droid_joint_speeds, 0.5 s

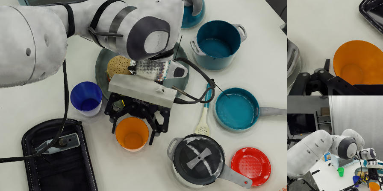R joints 4 62 1 -66 -26 90 -26, 590 -66 57, -54 -45 -71, -65 76 0, 88. Camera 485 -282 918, 20 32 -93, 85 -53 0

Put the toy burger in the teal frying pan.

[0.03, -0.09, 0.02, 0.08, 0.02, -0.12, 0.01, 0.00]
